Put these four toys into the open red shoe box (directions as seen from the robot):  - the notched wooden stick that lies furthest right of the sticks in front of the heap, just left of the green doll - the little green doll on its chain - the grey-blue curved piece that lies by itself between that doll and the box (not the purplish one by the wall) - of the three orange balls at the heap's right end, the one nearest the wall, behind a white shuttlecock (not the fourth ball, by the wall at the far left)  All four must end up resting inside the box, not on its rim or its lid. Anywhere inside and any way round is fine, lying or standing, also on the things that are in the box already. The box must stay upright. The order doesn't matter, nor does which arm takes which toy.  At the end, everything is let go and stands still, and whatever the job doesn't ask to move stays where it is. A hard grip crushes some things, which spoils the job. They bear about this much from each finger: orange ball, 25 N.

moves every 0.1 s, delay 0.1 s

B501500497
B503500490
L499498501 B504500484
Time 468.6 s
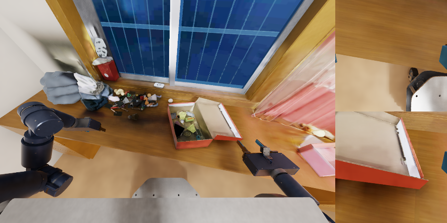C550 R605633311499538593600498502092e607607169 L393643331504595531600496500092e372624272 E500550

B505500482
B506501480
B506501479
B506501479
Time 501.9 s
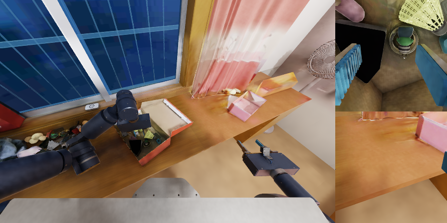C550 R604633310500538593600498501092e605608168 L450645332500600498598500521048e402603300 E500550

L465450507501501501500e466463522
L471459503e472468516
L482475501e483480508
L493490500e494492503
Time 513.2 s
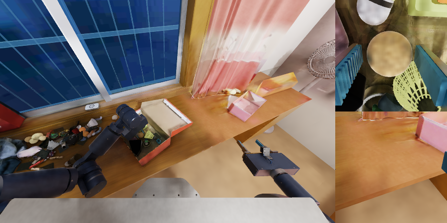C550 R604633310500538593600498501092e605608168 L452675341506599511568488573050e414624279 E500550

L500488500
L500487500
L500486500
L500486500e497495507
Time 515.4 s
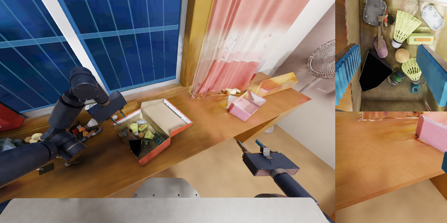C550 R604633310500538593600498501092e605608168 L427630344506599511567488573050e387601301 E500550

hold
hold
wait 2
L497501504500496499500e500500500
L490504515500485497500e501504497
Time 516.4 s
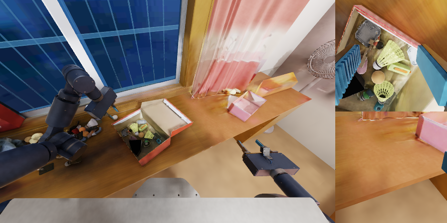C550 R604633310500538593600498501092e605608168 L408639359507599515502485599050e386606297 E500550

L432544513494448496500e504517486
L431551497492451498500e504517486
L437553484491455500500e504516486
L449549476491464501500e505513488
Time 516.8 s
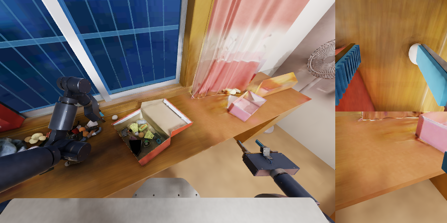C550 R604633310500538593600498501092e605608168 L382658359502600507440495580050e388611293 E500550

L463539475492474501500e504510490
L480523484495485501500e502505495
L493509494498494500500e501501498
L499502499
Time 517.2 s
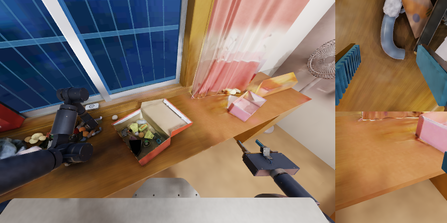C550 R604633310500538593600498501092e604608168 L372669352500600500422500562050e389614290 E500550

hold
hold
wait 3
L501504501500494500489
L501508502500488500489
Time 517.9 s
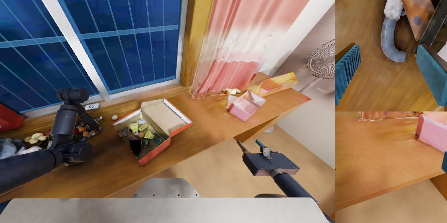C550 R604633310500538593600498501092e604608168 L372670352500600499419500559042e389614289 E500550

L502509502500487500500
L502509502500487501500
L502510501500488500500
L501510501500489500500
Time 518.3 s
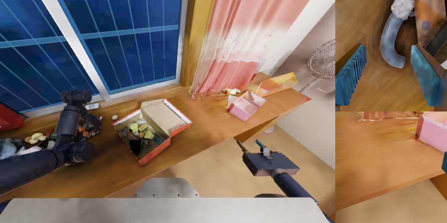C550 R604633310500538593600498501092e604608168 L373674352500600500409500542039e392615289 E500550

L500510501500495500500e512498502
L500510500e512498502
L501507500
L501506500
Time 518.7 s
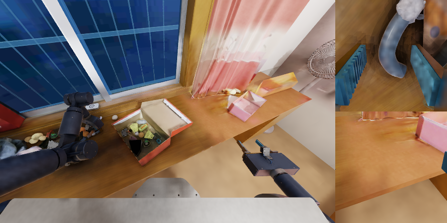C550 R604633310500538593600498501092e604608168 L373678353500600500407500537039e395615290 E500550

L500503500500500500461
L500501500500500500461
L500500500500500500474
L500500500500500500474
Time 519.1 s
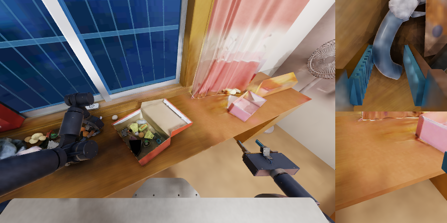C550 R604633310500538593600498501092e604608168 L373679353500600500407500537026e396615289 E500550

L500500500500500500474
L503496499
L506493498
L505491498e513496503
L503490499e513494505
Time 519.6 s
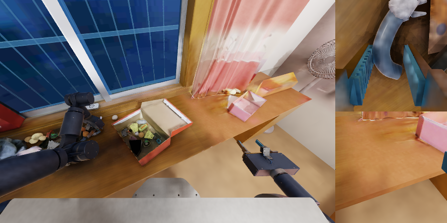C550 R604633310500538593600498501092e604608168 L374677352500600500407500537026e397614290 E500550

L502488500
L500489500
L500489500
L500489500
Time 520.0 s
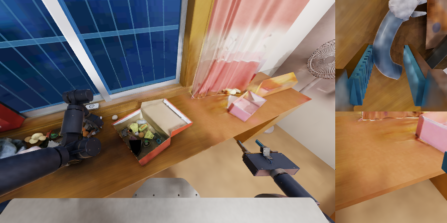C550 R604633310500538593600498501092e604608168 L375672352500600500407500537026e400613291 E500550

L500489500
L500489500e507493505
L500494500e506495504
L501498500
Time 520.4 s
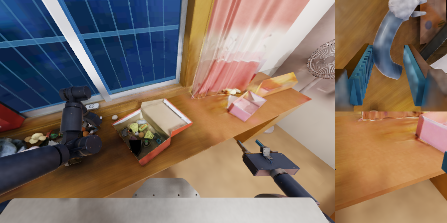C550 R604633310500538593600498501092e604608168 L374668352499600500407500537026e401611292 E500550

hold
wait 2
L501498502500501500490e499499501
L505493508502506500490e498498502
L511485515504512500490e497498502
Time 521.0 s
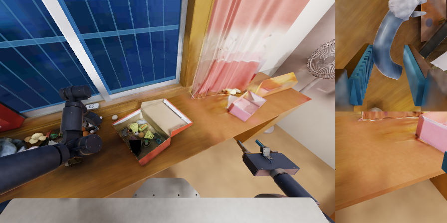C550 R604633310500538593600498501092e604608168 L377666354500600502410499543026e401610293 E500550

L518478520506517501490e496498503
L524474522508523501490e496498503
L532470522508529501490e494497504
L541468520507533502490e493495506
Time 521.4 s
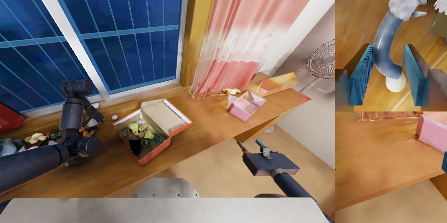C550 R604633310500538593600498501092e604608168 L387655363501599512428493569026e399609294 E500550

L549468515507537502490e494495506
L556470507507542503490e495496505
L560474497506545505490e495496505
L561479485504546506490e495495505
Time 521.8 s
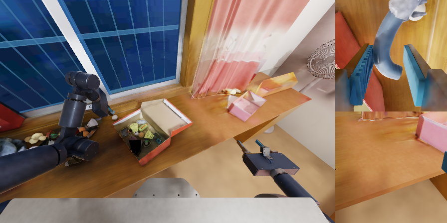C550 R604633310500538593600498501092e605608168 L410642366507598520484481597026e397607297 E500550

L561486474501547506490e496495505
L556493465500548507490e497495505
L550498457499547507490e498496504
L541502452497545508490e499496504
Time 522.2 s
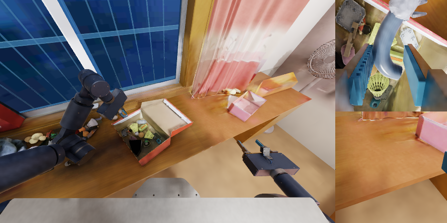C550 R604633310500538593600498501092e605608168 L435638351510598514555482582026e396605299 E500550

L531506450496541508490e499496504
L522508452495537507490e499498502
L514508456495532507490e500498502
L508508463496526506490e500499501
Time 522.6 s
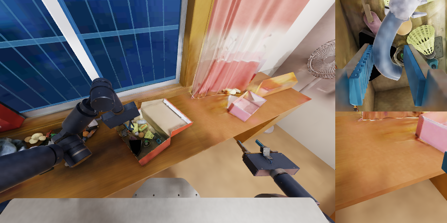C550 R604633310500538593600498501092e605608168 L446641331504600503592495539026e395604300 E500550

L504506473497519504490e499500501
L502503485498510502490e499500500
L500501494499503501490e500500500
hold
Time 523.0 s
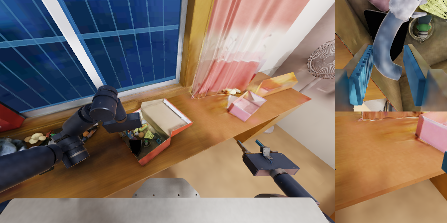C550 R604633310500538593600498501092e605608168 L447642323500600500598500521026e396604300 E500550

hold
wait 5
L502503501e501503498
L505511502500500499490e507512492
L509521501501501498490e513522484
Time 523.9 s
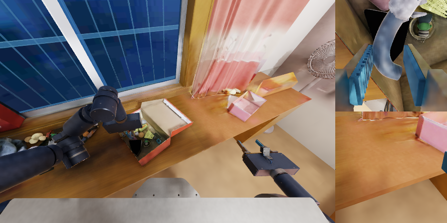C550 R604633310500538593600498501092e605608168 L447644323501600500598499521026e397607298 E500550

L511530499e518529477
L510534497e521531472
L508534494e521529470
L505531492499499500490e519525471
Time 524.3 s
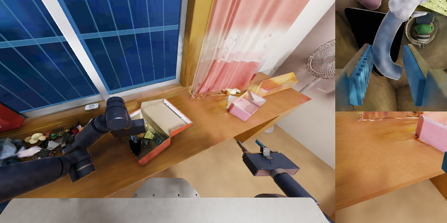C550 R604633310500538593600498501092e605608168 L451659322501600501598499520026e405619287 E500550

L502525492499499501490e515518476
L501515494e510510485
L500506497e504504494
hold
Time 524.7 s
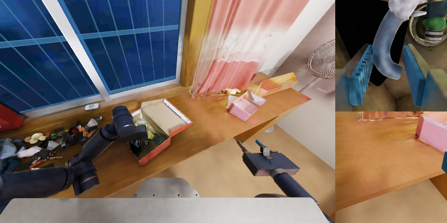C550 R604633310500538593600498501092e605608168 L451665320500600500598500521026e409624281 E500550

hold
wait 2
L500503501
L500506502500500501490
L500507501
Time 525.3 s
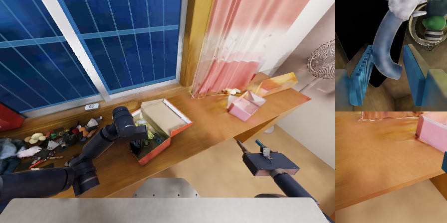C550 R604633310500538593600498501092e605608168 L452666320500600500598500521026e409624280 E500550

L500504500
L500500500500500500514
L500499500500500500511e496497505
L500494500500500500505e496495507
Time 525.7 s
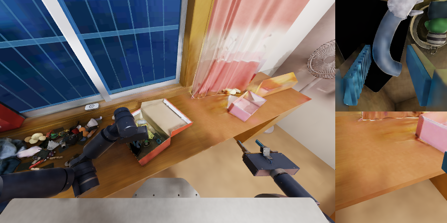C550 R604633310500538593600498501092e605608168 L452667320500600500598500521038e409624281 E500550

L499488501
L500486501
L500486500
L500492500
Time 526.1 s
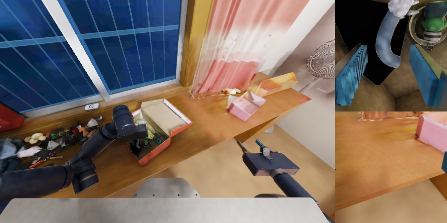C550 R604633310500538593600498501092e605608168 L452662320500600500598500521037e408622283 E500550

Le497497504
Le497497504
hold
hold
